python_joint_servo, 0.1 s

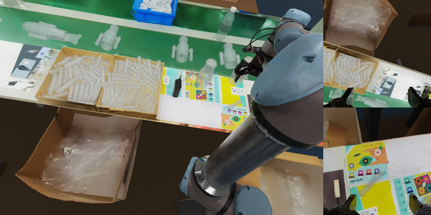R joints 47 -77 101 -100 -89 -13, 454 -538 143, -16 16 -97, 49 87 6, 88. L joints 72 -126 112 -103 -81 -16, 377 370 423, 49 1 -87, -2 100 0, 88. Camera 75 2 757, 45 -19 -87, -21 -97 11
right.servo_j([0.825, -1.345, 1.754, -1.745, -1.556, -0.229])
right.gripper.move(0.088)
left.servo_j([1.264, -2.202, 1.946, -1.792, -1.406, -0.281])
left.gripper.move(0.088)

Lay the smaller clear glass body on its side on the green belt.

right.servo_j([0.831, -1.333, 1.735, -1.728, -1.549, -0.215])
